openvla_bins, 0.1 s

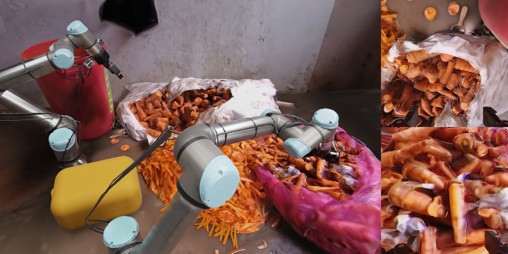R 548 155 1007, 31 60 74, 84 19 -51, 88. L -398 -283 1273, 37 52 77, -65 -45 62, 87. Camera 982, 0 -80 -61

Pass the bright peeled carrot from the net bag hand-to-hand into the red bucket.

128 128 128 128 128 128 255 128 128 128 128 128 128 254
